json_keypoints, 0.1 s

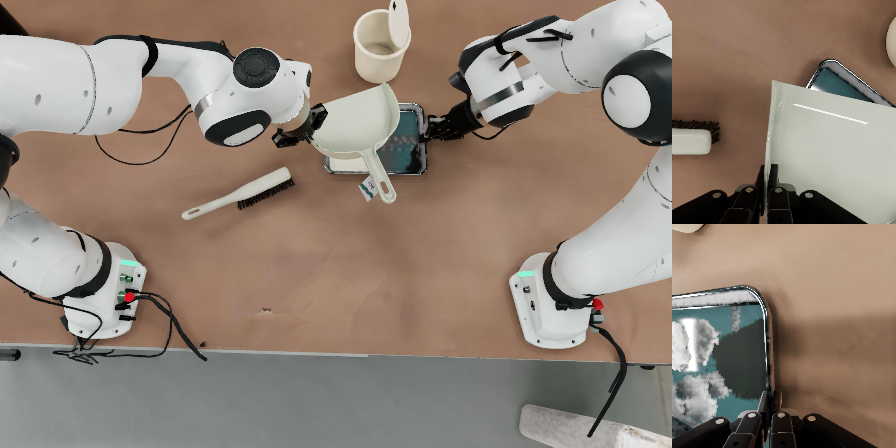R 370 -240 16, -4 59 -80, 2 -80 -59, 6. L 288 50 180, 13 -19 -97, 53 -82 23, 6. Camera -190 -8 1175, 27 -1 -96, 2 -100 1
{"right": {"points": [375.0, -311.3, 112.7, 370.1, -229.6, 24.0, 370.7, -250.6, 8.5]}, "left": {"points": [272.2, 72.8, 296.5, 294.6, 39.3, 182.8, 281.1, 60.3, 176.8]}}

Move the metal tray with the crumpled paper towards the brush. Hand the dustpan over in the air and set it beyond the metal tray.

{"right": {"points": [376.2, -310.8, 117.7, 372.8, -231.3, 27.3, 373.4, -247.7, 15.2]}, "left": {"points": [273.2, 65.1, 298.4, 294.1, 34.1, 183.9, 283.0, 50.6, 179.3]}}
